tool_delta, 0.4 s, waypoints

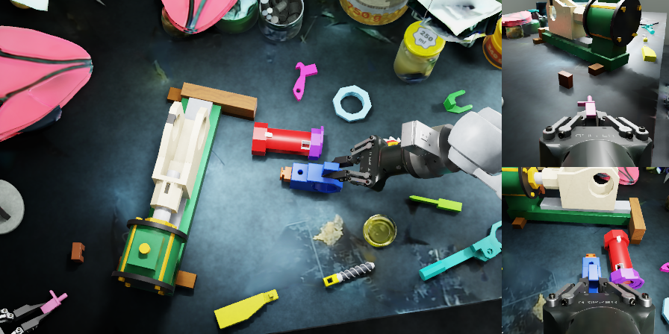R 134 1202 380, -71 70 9, 13 1 99, 14. L -359 1263 147, 73 47 51, 57 0 -82, 16. Camera 1278, 0 95 31, 100 0 0

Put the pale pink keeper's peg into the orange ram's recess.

R500501499500500500486 L544499477501500500484
